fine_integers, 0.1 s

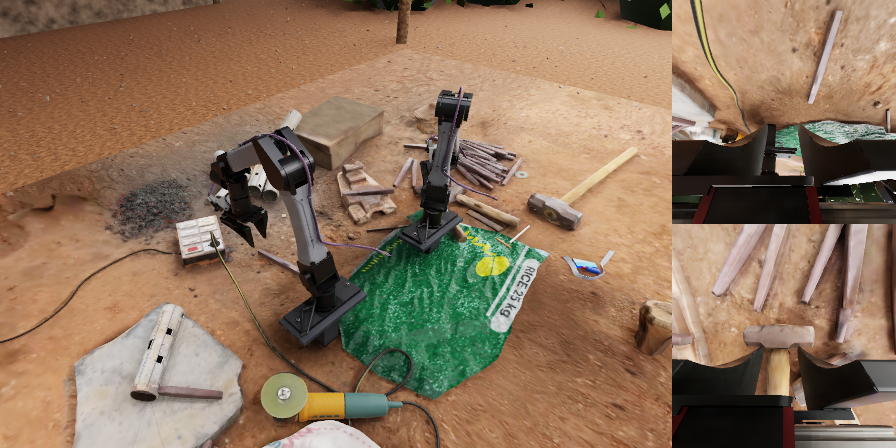R 175 -506 81, 56 -39 -73, -56 -83 1, 54. L 293 235 179, -4 0 -100, 19 -98 0, 48. Camera -538 734 966, 56 -56 -61, -71 -71 0
17454,-50629,8069,26151,-8034,10223,5398,29329,23483,17898,-31257,-2996,684,4761

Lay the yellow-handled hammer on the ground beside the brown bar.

17019,-49560,6318,26619,-8403,9569,5456,29863,24305,18946,-31324,-2218,335,4780
